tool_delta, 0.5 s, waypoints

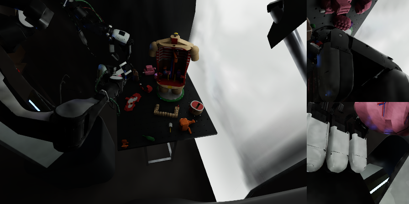R -191 555 634, 15 97 21, 79 2 -61, 41, tips 50 112 75, 54 47 80, 28 80 14, 41 79 -2, 54 79 -14. L -187 512 781, 7 72 -69, 99 1 10, 37, tips 39 -105 75, 39 -42 77, 23 -73 15, 37 -72 0, 52 -72 -12. Camera 630, -1 76 65, 100 2 0

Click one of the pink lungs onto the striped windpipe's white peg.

R515527494487511504484 L518505530500500500497t500500500i500500500
